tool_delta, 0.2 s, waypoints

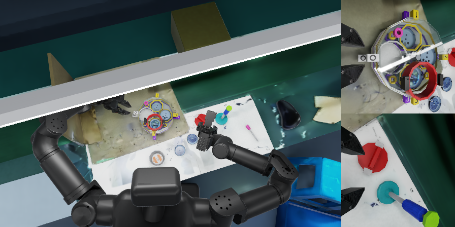R 220 1206 335, 22 83 51, 95 -6 -31, 59. L -237 1213 434, 55 84 -3, -7 0 -100, 34. Camera 1329, 0 95 32, 100 -1 0

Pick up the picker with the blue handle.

R568560498487549522501 L500500500500500500501
